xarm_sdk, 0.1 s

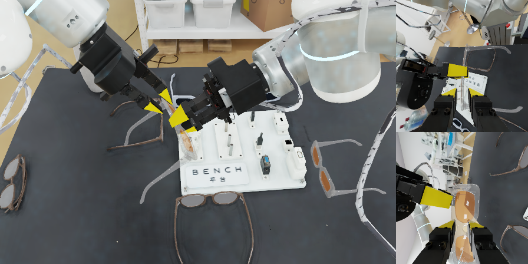R 519 65 231, -32 87 -37, 13 -35 -93, 22. L 559 98 250, -9 -63 -77, -32 75 -58, 20. Camera 110 35 685, 65 -1 -76, -1 -100 0
right.set_servo_cartesian([519.4, 64.9, 230.6, -111.8, -0.3, 20.4])
right.set_gripper_position(219)
left.set_servo_cartesian([559.0, 98.4, 249.7, -143.2, -15.8, -168.1])
left.set_gripper_position(205)

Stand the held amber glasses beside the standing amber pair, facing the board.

right.set_servo_cartesian([519.4, 64.9, 230.6, -111.9, -0.3, 20.5])
right.set_gripper_position(0)
left.set_servo_cartesian([558.0, 91.4, 242.7, -143.2, -15.8, -168.1])
left.set_gripper_position(88)
